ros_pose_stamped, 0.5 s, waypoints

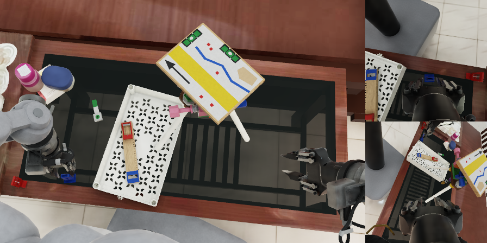R 367 -136 316, 10 53 -84, 74 53 42, 34. L 144 373 50, -22 -12 -97, -49 87 0, 38. Camera 120 -5 1193, 26 12 -96, 43 -90 0
right_pose: {position: {x: 0.3673, y: -0.1359, z: 0.3156}, orientation: {x: -0.403, y: -0.871, z: -0.271, w: 0.070}}
right_gripper: {position: 0.0336}
left_pose: {position: {x: 0.1436, y: 0.3731, z: 0.0504}, orientation: {x: 0.254, y: -0.959, z: 0.031, w: 0.121}}
left_gripper: {position: 0.0383}

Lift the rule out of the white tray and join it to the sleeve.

right_pose: {position: {x: 0.3674, y: -0.1359, z: 0.3156}, orientation: {x: -0.404, y: -0.871, z: -0.271, w: 0.071}}
right_gripper: {position: 0.0338}
left_pose: {position: {x: 0.1723, y: 0.3364, z: 0.1027}, orientation: {x: 0.258, y: -0.958, z: 0.033, w: 0.119}}
left_gripper: {position: 0.0501}
